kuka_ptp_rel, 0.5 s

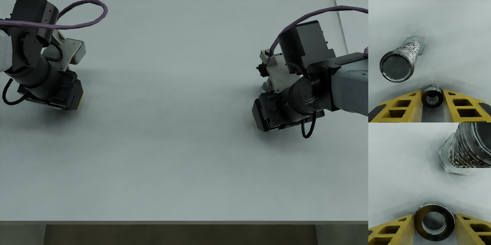R joints 17 109 64 -27 -5 0, 370 -180 15, 26 18 -95, 32 -94 -9, 36. L joints -11 118 78 -39 6 4, 402 211 14, 16 -15 -98, -28 -95 10, 19. Camera 3 -4 719, 45 -1 -89, 0 -100 1

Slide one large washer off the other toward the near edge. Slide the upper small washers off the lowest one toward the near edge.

R: PTP_REL {A1 1.12, A2 -8.14, A3 -5.02, A4 1.16, A5 -0.18, A6 1.20}
R: GRIP(24.6)
L: PTP_REL {A1 -0.58, A2 -7.16, A3 -4.42, A4 1.46, A5 -0.12, A6 -0.71}
L: GRIP(11.9)
